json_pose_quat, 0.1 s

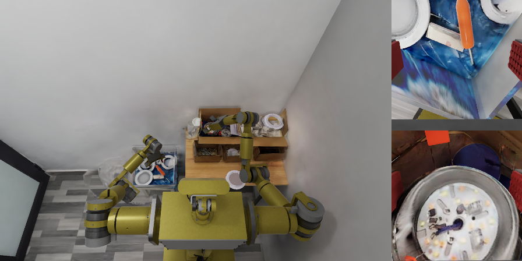R 621 -49 137, 42 45 -79, 73 -69 -1, 81. L 496 310 -175, 0 0 -100, 51 -86 0, 83. Camera -183 30 1258, 56 -1 -83, 0 -100 0
{"right": {"position": [0.621, -0.049, 0.137], "rotation": [0.132, -0.869, -0.372, -0.297], "gripper": 0.081}, "left": {"position": [0.496, 0.310, -0.175], "rotation": [0.002, 0.965, 0.264, 0.001], "gripper": 0.083}}

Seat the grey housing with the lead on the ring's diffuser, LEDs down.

{"right": {"rotation": [0.131, -0.870, -0.372, -0.297], "gripper": 0.073}, "left": {"position": [0.492, 0.310, -0.178], "rotation": [0.001, 0.965, 0.263, -0.001]}}
